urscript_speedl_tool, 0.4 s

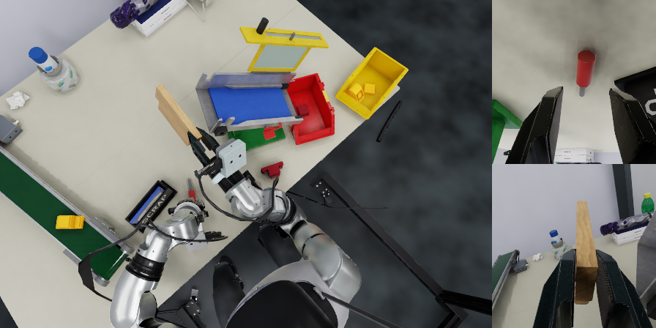R -99 558 212, -62 -13 78, 72 30 62, 14. L -138 771 104, -9 92 39, -97 1 -24, 36. Camera 823, 0 96 26, 100 0 0

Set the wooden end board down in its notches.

speedl(in_tool([0.080, 0.028, 0.025, -0.42, 0.09, 0.19]), a=5) # right
rq_move(255) # right
speedl(in_tool([0.001, -0.001, 0.000, 0.00, 0.00, 0.00]), a=5) # left
rq_move(141) # left
